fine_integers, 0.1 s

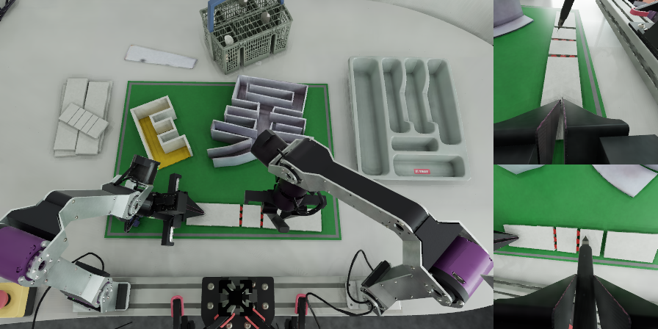R 163 -84 105, -20 14 -97, -3 -99 -13, 21. L 191 97 22, -3 -71 -70, -100 5 -1, 0. Camera 0 -6 861, 35 -2 -94, -1 -100 1
16341,-8437,10506,-29889,261,3096,2141,19090,9651,2219,17079,-17915,7215,0

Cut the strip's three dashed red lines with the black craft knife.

17481,-7724,10618,-29872,235,3094,0,18887,9838,1847,17208,-17891,7073,0
